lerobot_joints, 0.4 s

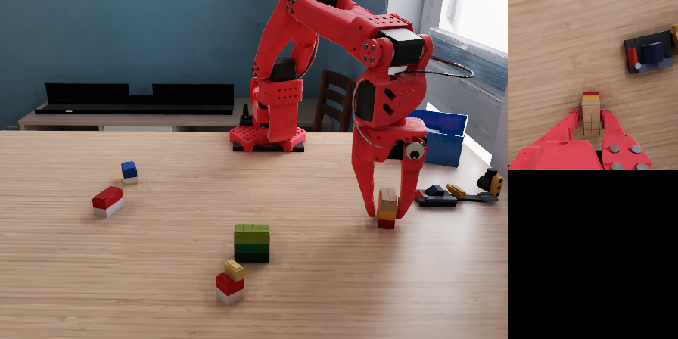R joints -27 30 -16 74 53, 219 119 19, 1 1 -100, 21 98 1, 20. Camera 652 -14 245, -92 -1 -40, -1 100 0
{"j1.pos": -27.5, "j2.pos": 30.4, "j3.pos": -15.6, "j4.pos": 74.4, "j5.pos": 53.4, "grip.pos": 17}

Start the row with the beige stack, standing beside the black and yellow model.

{"j1.pos": -27.9, "j2.pos": 29.4, "j3.pos": -20.6, "j4.pos": 80.5, "j5.pos": 53.1, "grip.pos": 9}
